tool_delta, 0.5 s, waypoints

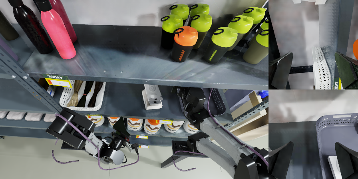R 278 639 473, 8 11 99, 100 5 -8, 86. L -65 747 281, 49 8 87, -5 100 -6, 87. Camera 820, 0 83 56, 100 0 0

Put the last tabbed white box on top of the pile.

R464561499509486485501 L500500500500499500501
